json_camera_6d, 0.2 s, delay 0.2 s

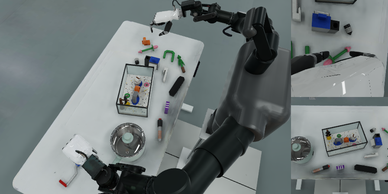R 60 -363 1168, -39 72 58, -92 -37 -15, 38, tips -29 95 192, -31 166 205, -32 117 142, -51 122 141, -69 129 139. L -240 185 821, -10 10 99, -76 -65 -1, 41, tips 11 93 200, 12 164 210, 20 115 147, 38 118 146, 56 125 146. Camera 1002, 0 -51 -86
{"right": {"position": [0.060, -0.363, 1.168], "rotation": [-0.103, 0.588, -0.802, -0.917, -0.369, -0.153], "gripper": 0.038, "thumb": [-0.029, 0.095, 0.192], "index": [-0.031, 0.166, 0.205], "middle": [-0.032, 0.117, 0.142], "ring": [-0.051, 0.122, 0.141], "little": [-0.069, 0.129, 0.139]}, "left": {"position": [-0.240, 0.185, 0.821], "rotation": [-0.643, 0.754, -0.134, -0.760, -0.650, -0.011], "gripper": 0.041, "thumb": [0.011, 0.093, 0.200], "index": [0.012, 0.164, 0.210], "middle": [0.020, 0.115, 0.147], "ring": [0.038, 0.118, 0.146], "little": [0.056, 0.125, 0.146]}}

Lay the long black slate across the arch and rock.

{"right": {"position": [0.110, -0.253, 1.173], "rotation": [-0.248, 0.478, -0.843, -0.937, -0.340, 0.083], "gripper": 0.040, "thumb": [-0.029, 0.095, 0.192], "index": [-0.031, 0.166, 0.205], "middle": [-0.032, 0.117, 0.142], "ring": [-0.051, 0.122, 0.141], "little": [-0.069, 0.129, 0.139]}, "left": {"position": [-0.240, 0.185, 0.821], "rotation": [-0.643, 0.754, -0.134, -0.760, -0.650, -0.010], "gripper": 0.049, "thumb": [0.011, 0.093, 0.200], "index": [0.012, 0.163, 0.210], "middle": [0.020, 0.115, 0.147], "ring": [0.038, 0.118, 0.146], "little": [0.056, 0.125, 0.146]}}
